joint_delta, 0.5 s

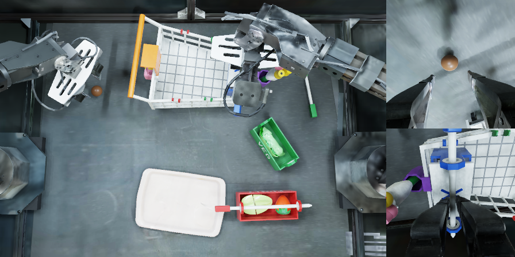R joints -34 13 -4 0 80 -115, 237 -117 168, 0 -1 -100, 13 99 -1, 6. L joints 46 1 34 1 54 -105, 217 250 64, 0 0 -100, 86 -50 0, 44. Camera 0 1 862, 14 -1 -99, 0 -100 1

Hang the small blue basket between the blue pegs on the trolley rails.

R503514552500432503494 L500500500500500500501
